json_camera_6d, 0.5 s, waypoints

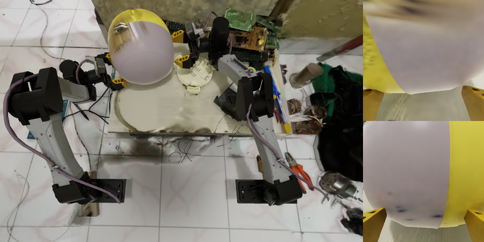R -26 -284 641, -98 19 -6, -20 -95 24, 94. L -250 -221 678, 95 -29 8, 30 94 -16, 94. Camera 644, 0 -27 -96
{"right": {"position": [-0.026, -0.284, 0.641], "rotation": [0.009, -0.247, -0.969, -0.203, -0.949, 0.240], "gripper": 0.094}, "left": {"position": [-0.250, -0.221, 0.678], "rotation": [0.028, -0.173, -0.985, 0.302, 0.940, -0.157], "gripper": 0.094}}

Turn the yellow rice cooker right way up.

{"right": {"position": [-0.051, -0.272, 0.634], "rotation": [0.008, -0.251, -0.968, -0.234, -0.942, 0.242], "gripper": 0.094}, "left": {"position": [-0.229, -0.231, 0.656], "rotation": [0.031, -0.113, -0.993, 0.262, 0.960, -0.101], "gripper": 0.094}}
